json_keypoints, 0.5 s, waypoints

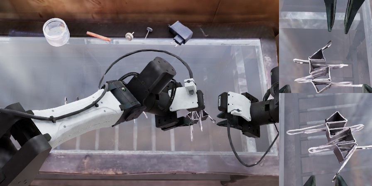R 250 -225 71, 7 67 -74, 99 -10 0, 19. L 265 -128 100, 4 -75 -66, -100 -5 -1, 61. Camera -6 1 877, 38 -1 -92, 0 -100 1
{"right": {"points": [241.5, -305.3, 159.9, 230.7, -222.7, 71.4, 269.3, -226.7, 71.4]}, "left": {"points": [259.8, -38.5, 179.9, 224.3, -130.1, 99.9, 305.6, -125.9, 100.4]}}

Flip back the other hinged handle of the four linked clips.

{"right": {"points": [239.3, -307.1, 160.4, 230.9, -222.7, 73.5, 268.1, -227.3, 73.5]}, "left": {"points": [266.2, -39.4, 157.8, 231.9, -129.7, 75.7, 313.4, -123.4, 75.4]}}
